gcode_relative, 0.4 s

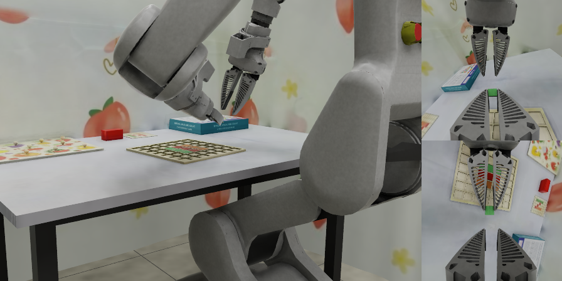R 530 -110 99, 31 14 -94, 89 32 34, 29. L 510 -42 75, 40 -81 -42, -91 -29 -30, 21. Camera -440 707 230, 78 -60 -18, -61 -79 1

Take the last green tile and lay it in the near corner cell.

T1 G91 G1 X0.0 Y0.0 Z0.0 A0.0 B0.0 C0.0 S28.7
T2 G91 G1 X-30.0 Y48.8 Z-3.0 A-1.1 B4.3 C-2.4 S13.4
